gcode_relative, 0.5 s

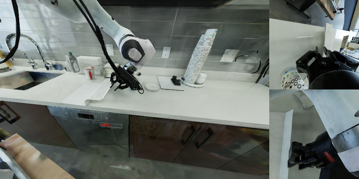R 537 -149 87, -21 60 -77, -24 73 64, 30. Camera 161 -459 374, 78 32 -53, 40 -92 3

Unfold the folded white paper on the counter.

G91 G1 X4.9 Y-15.5 Z-14.5 A-0.2 B-0.2 C-0.1 S0.0
